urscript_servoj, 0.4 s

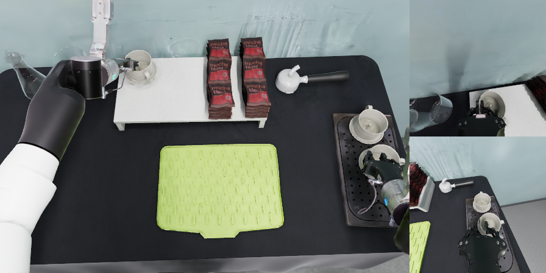R joints -1 74 -26 -112 86 10 -39, 464 -386 106, 78 -13 -61, -16 -99 0, 24. L joints -66 22 55 -39 -63 37 8, 733 252 123, 73 -6 -69, -8 -100 0, 6. Camera 149 1 862, 43 3 -90, 3 -100 -2
servoj([-0.0254, 1.2898, -0.4548, -1.9621, 1.4987, 0.1705, -0.6815]) # right
rq_move(166) # right
servoj([-1.1457, 0.3804, 0.9598, -0.6774, -1.0969, 0.6537, 0.1364]) # left
rq_move(233) # left

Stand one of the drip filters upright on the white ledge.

rq_move(164) # right
servoj([-1.1651, 0.3684, 0.9682, -0.6419, -1.0909, 0.6462, 0.1212]) # left
rq_move(255) # left
